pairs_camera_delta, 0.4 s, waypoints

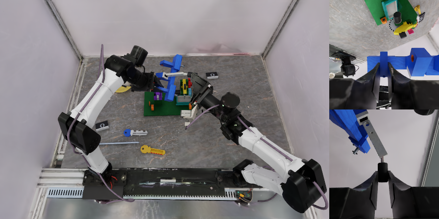R 112 -120 770, -72 -62 32, -25 -20 -95, 20. L -21 -87 848, 43 22 87, 21 -97 14, 12. Camera 962, -3 -48 -88

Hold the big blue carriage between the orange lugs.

R: position x=+0 y=+1 z=+3 rotation rx=-0.6 ry=+0.0 rz=-0.4 grip=-20 | L: position x=+0 y=+0 z=+0 grip=-12
